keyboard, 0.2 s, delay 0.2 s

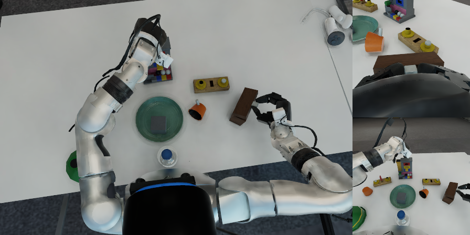R 266 624 231, -72 45 53, 58 -2 81, 18, tips -22 68 121, -22 101 121, -53 48 55. L -91 524 359, -24 97 -3, 49 15 86, 84, tips 33 33 121, 35 134 118, 58 47 55. Camera 725, 0 96 29, 100 0 0

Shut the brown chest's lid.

R> a2 f4 s4 i3 e7 j3 x18 L> z6
